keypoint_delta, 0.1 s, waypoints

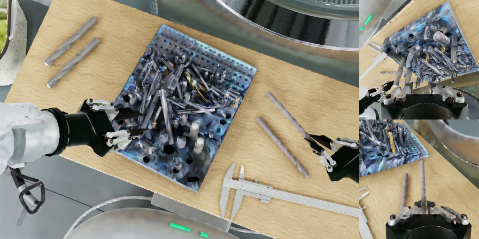R 268 935 163, -45 71 54, 77 0 64, 11. L -65 784 165, 66 71 23, -46 15 87, 31. Camera 1221, 0 98 21, 100 0 0

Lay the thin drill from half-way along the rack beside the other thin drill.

R502515503509500507492500492 L526499495508496492496502496
